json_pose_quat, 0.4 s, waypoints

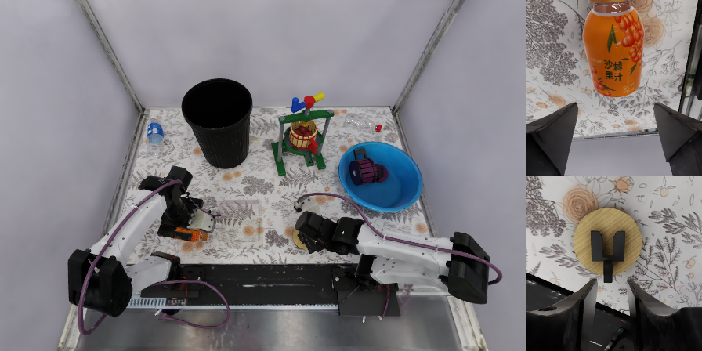R 116 -142 63, 45 21 -87, 48 -88 4, 33. L 157 294 101, -1 -5 -100, -98 19 0, 80. Camera -177 8 961, 51 1 -86, 1 -100 -1
{"right": {"position": [0.116, -0.142, 0.063], "rotation": [0.047, -0.935, -0.244, -0.254], "gripper": 0.033}, "left": {"position": [0.157, 0.294, 0.101], "rotation": [0.018, 0.637, -0.771, 0.015], "gripper": 0.080}}

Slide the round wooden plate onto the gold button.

{"right": {"position": [0.122, -0.133, 0.044], "rotation": [0.059, -0.933, -0.239, -0.262], "gripper": 0.034}, "left": {"rotation": [0.019, 0.637, -0.771, 0.015]}}
